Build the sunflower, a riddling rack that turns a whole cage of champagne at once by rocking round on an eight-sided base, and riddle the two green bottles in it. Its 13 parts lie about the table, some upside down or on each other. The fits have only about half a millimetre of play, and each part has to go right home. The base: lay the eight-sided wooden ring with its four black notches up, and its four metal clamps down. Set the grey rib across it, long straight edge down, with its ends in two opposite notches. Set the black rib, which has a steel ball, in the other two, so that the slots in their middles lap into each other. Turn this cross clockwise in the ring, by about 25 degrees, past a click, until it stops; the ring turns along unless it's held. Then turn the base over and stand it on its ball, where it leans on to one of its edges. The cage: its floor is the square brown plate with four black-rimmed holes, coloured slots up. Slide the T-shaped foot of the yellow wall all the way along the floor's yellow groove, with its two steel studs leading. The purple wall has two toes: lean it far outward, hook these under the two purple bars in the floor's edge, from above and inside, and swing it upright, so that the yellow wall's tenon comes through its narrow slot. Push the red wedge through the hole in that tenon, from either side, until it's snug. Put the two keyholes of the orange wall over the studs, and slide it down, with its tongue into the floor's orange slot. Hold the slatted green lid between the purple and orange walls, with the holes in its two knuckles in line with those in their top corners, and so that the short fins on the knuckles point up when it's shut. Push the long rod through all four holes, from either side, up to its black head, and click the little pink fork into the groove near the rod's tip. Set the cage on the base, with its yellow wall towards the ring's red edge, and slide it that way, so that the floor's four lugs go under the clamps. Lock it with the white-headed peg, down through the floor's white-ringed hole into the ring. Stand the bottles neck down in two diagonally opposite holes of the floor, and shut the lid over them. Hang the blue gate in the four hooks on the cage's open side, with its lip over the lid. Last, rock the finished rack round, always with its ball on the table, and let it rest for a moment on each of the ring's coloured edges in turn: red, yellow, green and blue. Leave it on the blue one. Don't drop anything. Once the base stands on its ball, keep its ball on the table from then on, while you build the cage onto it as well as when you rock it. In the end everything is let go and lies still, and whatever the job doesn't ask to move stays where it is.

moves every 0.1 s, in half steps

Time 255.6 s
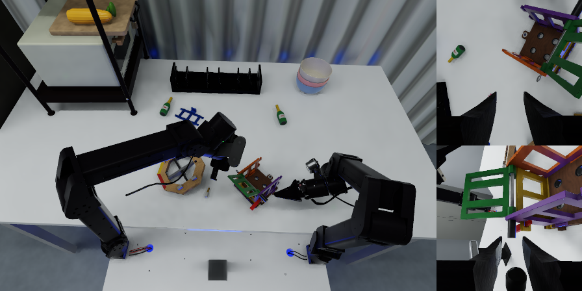C556 R548687329407537496534589530024 L516670358549580534478549416030

L518558629452450460495
L509574622456454460500
L496590612460460463500
L485598607465462465500
L471598595467464466500
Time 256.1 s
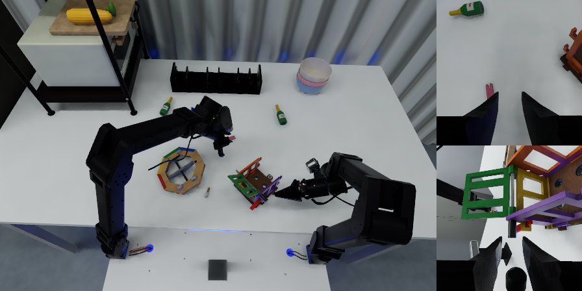C556 R548687329407537496534589530024 L513691387558577528522519404028

L464596588471466466500
L471572563478476473500
L478552544485484478500
L497520519492494487500
L505508505497500492500
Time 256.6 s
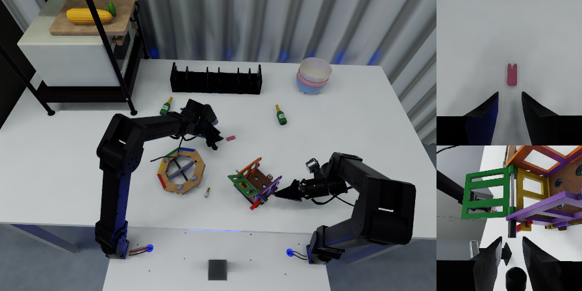C556 R548687329407537496534589530024 L506704398564572528540500408028

L508502499
L508500499
L506502499
L506502499
L506502499
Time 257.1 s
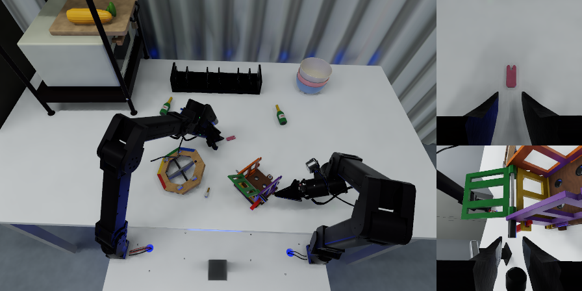C556 R548687329407537496534589530024 L507704398565571527539499408028

L504502499
hold
hold
hold
L513512504
L521520509500504500500
